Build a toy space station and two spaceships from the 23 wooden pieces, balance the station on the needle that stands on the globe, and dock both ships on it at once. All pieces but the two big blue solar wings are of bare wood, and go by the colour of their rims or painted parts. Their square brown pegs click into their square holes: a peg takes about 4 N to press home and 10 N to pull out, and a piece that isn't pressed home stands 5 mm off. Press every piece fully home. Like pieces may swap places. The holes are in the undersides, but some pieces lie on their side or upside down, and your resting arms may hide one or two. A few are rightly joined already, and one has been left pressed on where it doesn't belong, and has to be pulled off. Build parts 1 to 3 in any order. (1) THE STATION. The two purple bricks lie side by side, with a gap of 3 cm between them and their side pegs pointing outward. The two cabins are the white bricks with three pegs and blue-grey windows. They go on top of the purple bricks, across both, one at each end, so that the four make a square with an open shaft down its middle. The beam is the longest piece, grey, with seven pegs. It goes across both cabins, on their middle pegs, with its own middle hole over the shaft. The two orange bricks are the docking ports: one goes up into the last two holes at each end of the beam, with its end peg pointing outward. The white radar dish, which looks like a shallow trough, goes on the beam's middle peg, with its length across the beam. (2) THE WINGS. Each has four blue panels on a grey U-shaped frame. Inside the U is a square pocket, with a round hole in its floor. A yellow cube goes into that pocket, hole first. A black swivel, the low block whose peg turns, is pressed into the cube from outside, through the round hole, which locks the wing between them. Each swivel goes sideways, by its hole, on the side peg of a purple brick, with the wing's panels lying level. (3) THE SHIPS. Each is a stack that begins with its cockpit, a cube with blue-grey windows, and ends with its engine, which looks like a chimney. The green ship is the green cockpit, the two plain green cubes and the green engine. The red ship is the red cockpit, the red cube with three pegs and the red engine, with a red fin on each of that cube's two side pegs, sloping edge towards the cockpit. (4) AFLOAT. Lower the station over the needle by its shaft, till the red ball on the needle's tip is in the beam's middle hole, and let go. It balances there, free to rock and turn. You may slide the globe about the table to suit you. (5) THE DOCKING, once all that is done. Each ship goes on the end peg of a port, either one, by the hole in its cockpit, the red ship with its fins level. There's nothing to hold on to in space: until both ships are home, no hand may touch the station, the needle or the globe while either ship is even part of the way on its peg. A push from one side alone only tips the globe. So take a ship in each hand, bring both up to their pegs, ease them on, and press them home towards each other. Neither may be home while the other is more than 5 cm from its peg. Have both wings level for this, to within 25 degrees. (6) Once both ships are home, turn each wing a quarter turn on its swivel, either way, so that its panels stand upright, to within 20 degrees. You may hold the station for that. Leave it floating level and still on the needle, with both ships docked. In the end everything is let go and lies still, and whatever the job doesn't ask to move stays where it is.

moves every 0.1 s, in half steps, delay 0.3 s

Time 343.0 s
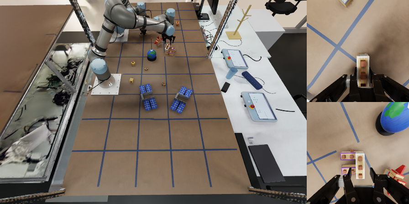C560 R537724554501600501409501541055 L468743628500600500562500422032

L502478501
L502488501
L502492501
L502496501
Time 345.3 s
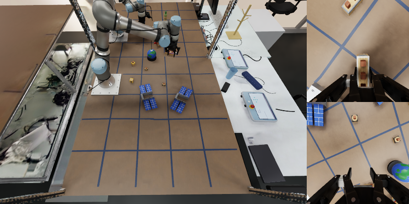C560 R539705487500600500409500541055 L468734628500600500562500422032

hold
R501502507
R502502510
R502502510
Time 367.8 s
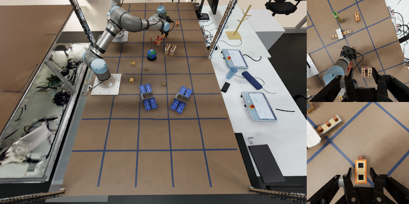C560 R532739614518597517570499429055 L552650604499600500592501462055

hold
R500500500500500500460
R500498500500500500468
R500498500500500500468
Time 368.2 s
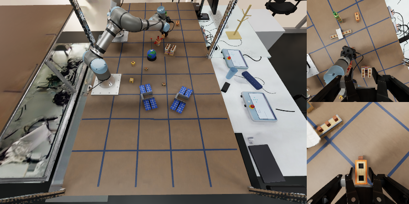C560 R532740615519597518570500429040 L552650604499600500592501462055

R500498500500500500468
hold
hold
hold
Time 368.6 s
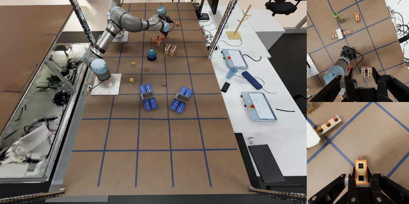C560 R532740615519597518570499429032 L552650604499600500592501462055

hold
R500460500
R500420500
R500420500
R502432501
R502456501
R501476503
R501486503
R501492503
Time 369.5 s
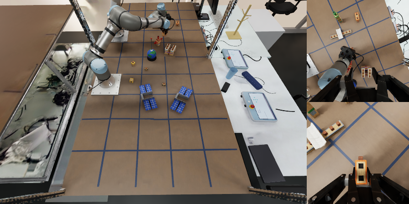C560 R532732614518597518570499429032 L552650604499600500592501462055

R501494503
hold
hold
hold
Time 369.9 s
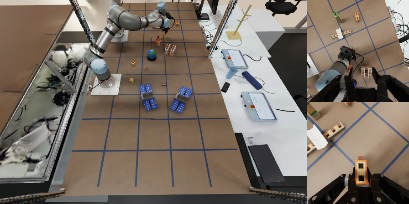C560 R532730615519597518570499429032 L552650604499600500592501462055

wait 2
R498498499501496498490
R490490502501490494490
R478476506501480483490
R462458507501468472490
R444440508502456461490
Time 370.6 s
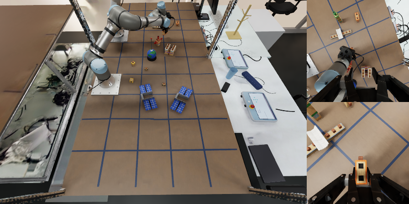C560 R532729615519597518571499429032 L552650604499600500592501462055

R428422506501446452490
R409406498499438443490
R392394488497434437490
R378386475495432432490
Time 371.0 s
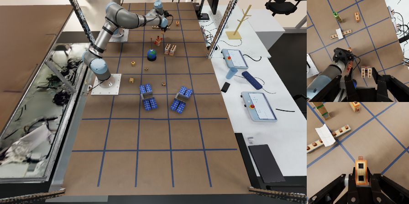C560 R528725616526594521578492438032 L552650604499600500592501462055

R366380461494434430490
R361380448492438429490
R360384435491442431490
R365394428491450435490
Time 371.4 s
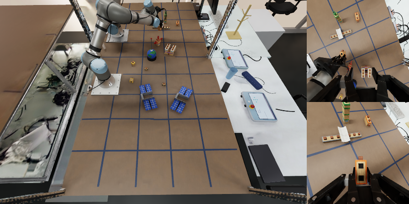C560 R516713615542586530587471461032 L552650604499600500592501462055

R379408428492458442490
R398424434493466451490
R423444447494476465490
R451464463495486476490
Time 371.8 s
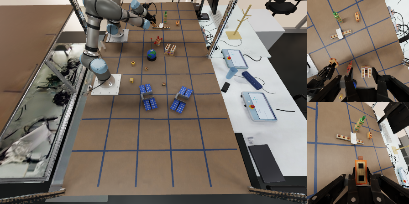C560 R500698609556572540582445484032 L552650604499600500592501462055

R471480476497492486490
R486492487499496493490
R494498493
R497500497
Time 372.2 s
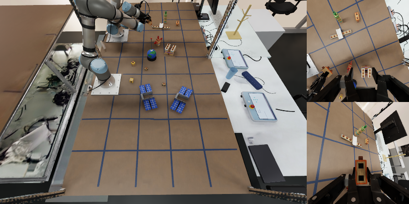C560 R490691602563563545573432494032 L552650604499600500592501462055

hold
hold
hold
R503504499
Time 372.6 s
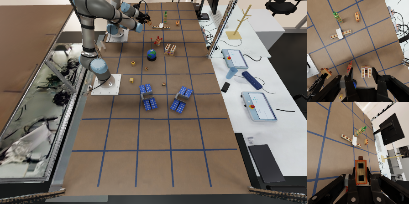C560 R489690601564562546571430495032 L552650604499600500592501462055

R509514493501494498490
R520528485500486496490
R532546472501478494490
R540562458500468489490
R544570443501460483490
R545572426501454477490
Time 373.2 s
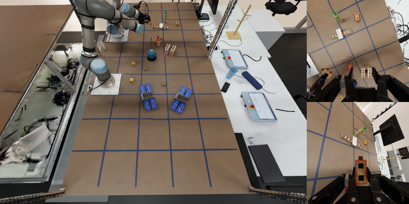C560 R489691600563561547571429497032 L552650604499600500592501462055

R539568410501448468490
R528560396501444459490
R513548386500442450490
R495534376501442442490
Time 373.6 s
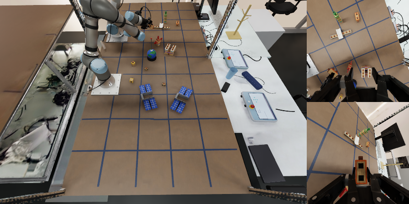C560 R495698594559557557566425507032 L552650604499600500592501462055

R475518371500444435490
R457504372499446432490
R442492377498450429490
R431482387498456429490
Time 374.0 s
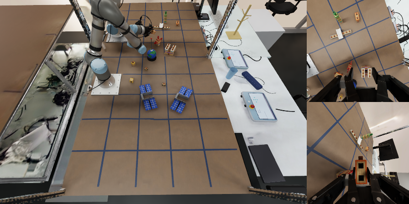C560 R497704581554546571546414520032 L552650604499600500592501462055

R427478398496460433490
R428476414498468440490
R436478433497474451490
R449484452496482463490
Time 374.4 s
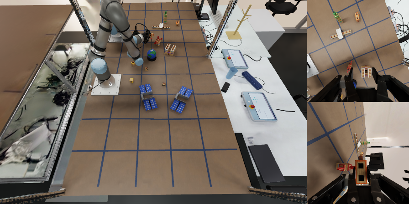C560 R491703566548531582514405527032 L552650604499600500592501462055

R467490470497488477490
R481496483499494487490
R491500490499496493490
R498502495
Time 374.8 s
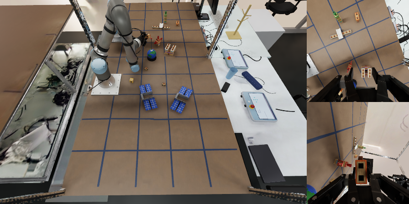C560 R483700557544522587490405529032 L552650604499600500592501462055

hold
hold
hold
hold
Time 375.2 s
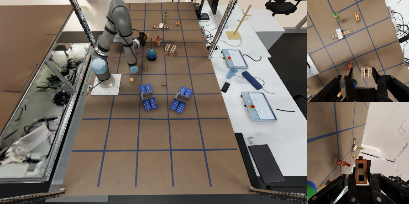C560 R481699556543520588485406529032 L552650604499600500592501462055

hold
L498504499
L493514497498494504500
L484530491494486508500
L471550485491474516500
L459570478487464525500
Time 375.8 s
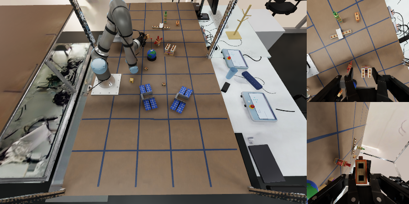C560 R482700556543520588485406529032 L552650604499600500592501462055

L445588472486452533500
L430604465484442541500
L418618458483432549500
L405624452483424558500
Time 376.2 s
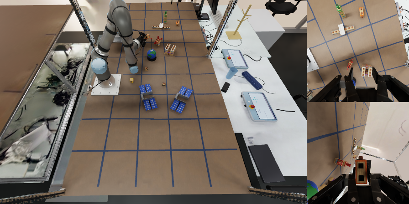C560 R482700556543520588485406529032 L549655602494600496595505470055

L392626447485416565500
L384626441490410574500
L375620437493406580500
L370612433498402589500
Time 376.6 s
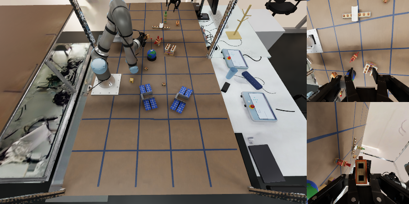C560 R482700556543520588485406529032 L540668597477596485597522495055

L367602429502402595500
L366590426509402600500
L369578425513402606500
L373566425517406610500
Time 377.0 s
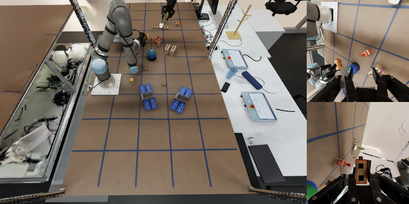C560 R482700556543520588485406529032 L525683590457584469580552529055

L380556426521410612500
L387544429523416613500
L397534431525422613500
L408526436524430611500
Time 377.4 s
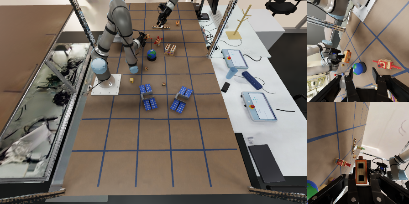C560 R482700556543520588485406529032 L509693581441564450534575556055

L419520441524438606500
L429516447524446600500
L440512452523454593500
L450508459521460583500
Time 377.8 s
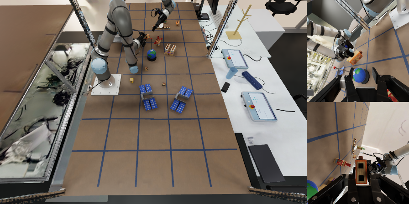C560 R482700556543520588485406529032 L496697572436540434478572566055

L460506467517468571500
L470504474514474558500
L479502482510482542500
L488502488506488527500
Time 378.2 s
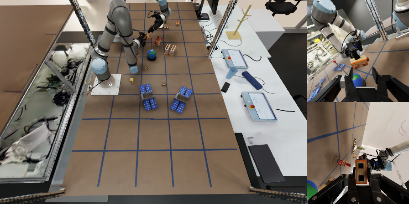C560 R482700556543520588485406529032 L489699566439522424440549563055

L492502492502494516500
L495502496500496509500
hold
hold
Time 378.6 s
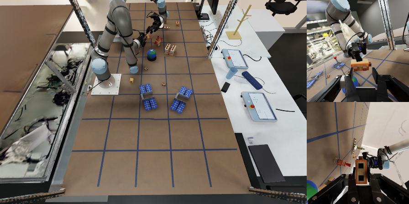C560 R482700556543520588485406529032 L486699564442514420427533559055

hold
hold
hold
hold
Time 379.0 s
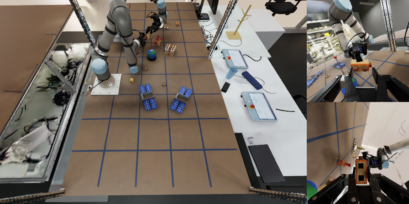C560 R482700556543520588485406529032 L485699563443512419425531558055

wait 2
L502500501501500498532
L502500501501500498532
L502500501501500498532
L500500500500500500532
L500498500500500500521
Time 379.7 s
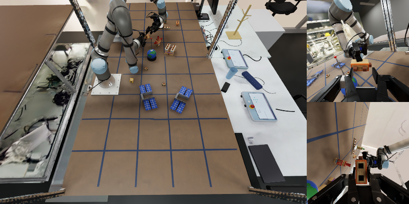C560 R482700556543520588485406529032 L485699563443512419425531558055

L500498500500500500506
hold
hold
hold
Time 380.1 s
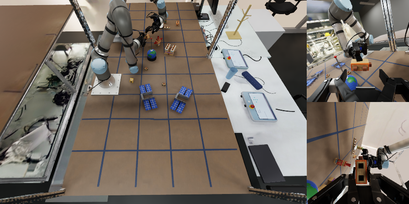C560 R482700556543520588485406529032 L486699563443513419425531558087

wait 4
L496502494
L493502486
L490504483
L486504477
L485504474
L485504474499502502500
L488504477
L487504479
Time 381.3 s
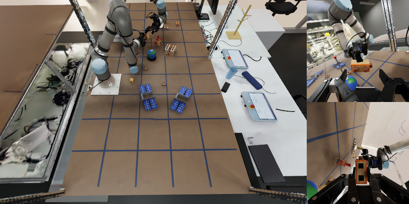C560 R482700556543520588485406529032 L485699562443513419425531558087

L488504482
L487504484
L487504484
L489504484
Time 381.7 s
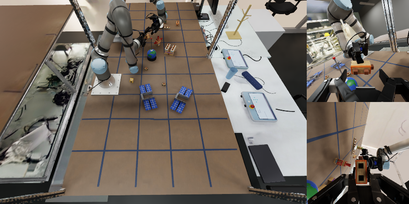C560 R482700556543520588485406529032 L483699559442512419425531558087

L489502484
L490502487
L490502487
L492502488
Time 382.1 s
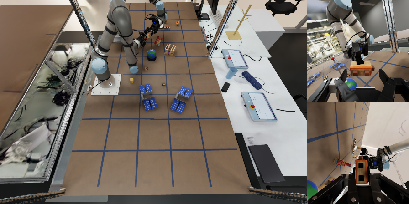C560 R482700556543520588485406529032 L482700557442512419425531559087

L491502490
L493502491
L493502491
L493502491
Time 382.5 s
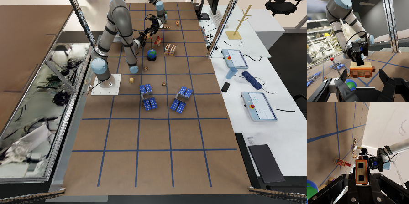C560 R482700556543520588485406529032 L481700556442512419425531559087

L494502493
L494502493
L494502493
L494502493
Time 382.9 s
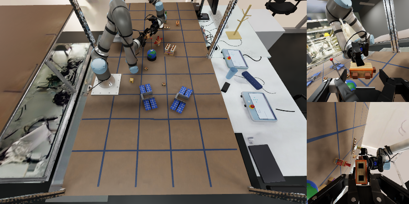C560 R482700556543520588485406529032 L481700555442512419425531559087

L493502491
L493502491
L493502491
L493502491
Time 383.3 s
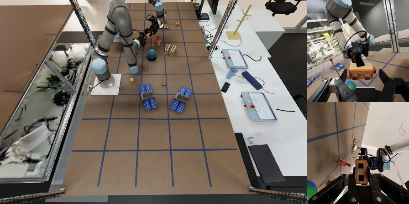C560 R482700556543520588485406529032 L480700554442512419425531559087

L494502493
L495502496
L497502497
hold
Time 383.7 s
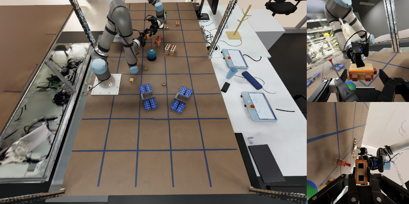C560 R482700556543520588485406529032 L479700553442512419425531559087

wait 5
L500500500500500500460
L500500500500500500460
L500500500500500500460
hold
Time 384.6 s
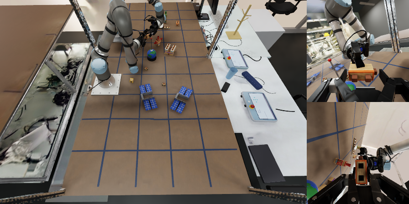C560 R482700556543520588485406529032 L479701553442512419425531559087

L500498500500498500460
L500498500500498500460
L500498500500498500460
L500498500500500500460
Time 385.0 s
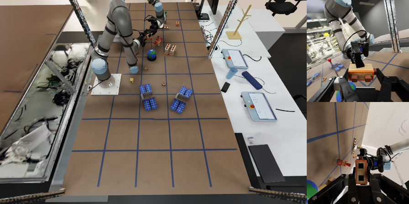C560 R482700556543520588485406529032 L479701553442512419425531559075

hold
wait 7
R499500502501500503524
R499502502501500503524
R499502502501500503524
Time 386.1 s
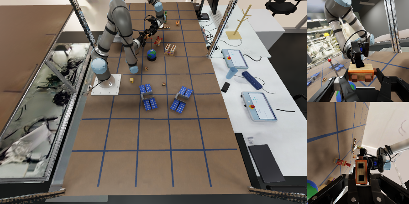C560 R482700556543520588484406529032 L479700553442512419425531559075

R499502502499500502524
R499502502500500500523
R500500500500500500508
hold
